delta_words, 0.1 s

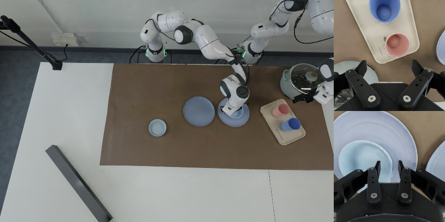R 430 1248 387, 9 100 -1, -99 9 -5, 40. L 829 1092 402, -10 100 0, -99 -10 -5, 88. Camera 1300, 0 95 30, 100 0 0

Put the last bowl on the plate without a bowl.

R left 1 up 47 away 3 tipaway 1 open 1 L right 0
